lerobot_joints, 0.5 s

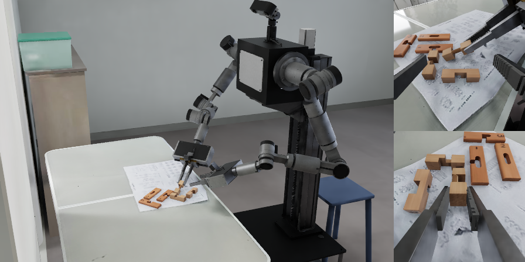R joints 132 -99 -144 -69 18 52 14, 438 107 41, 55 53 -64, 69 -72 0, 18. L joints -68 -79 109 -126 -38 44 39, 398 184 76, 60 -68 -42, -76 -65 -1, 76. Camera 950 1674 864, -32 -88 -34, -94 35 0
{"right_j1.pos": 132.4, "right_j2.pos": -99.2, "right_j3.pos": -144.2, "right_j4.pos": -69.1, "right_j5.pos": 18.4, "right_j6.pos": 52.5, "right_j7.pos": 14.0, "right_grip.pos": 20, "left_j1.pos": -67.6, "left_j2.pos": -78.9, "left_j3.pos": 109.1, "left_j4.pos": -125.7, "left_j5.pos": -38.0, "left_j6.pos": 44.4, "left_j7.pos": 39.5, "left_grip.pos": 83}

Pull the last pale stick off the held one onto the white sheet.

{"right_j1.pos": 132.0, "right_j2.pos": -99.1, "right_j3.pos": -144.4, "right_j4.pos": -68.8, "right_j5.pos": 18.3, "right_j6.pos": 52.6, "right_j7.pos": 14.1, "right_grip.pos": 14, "left_j1.pos": -67.6, "left_j2.pos": -78.9, "left_j3.pos": 109.1, "left_j4.pos": -125.7, "left_j5.pos": -38.0, "left_j6.pos": 44.4, "left_j7.pos": 39.5, "left_grip.pos": 82}
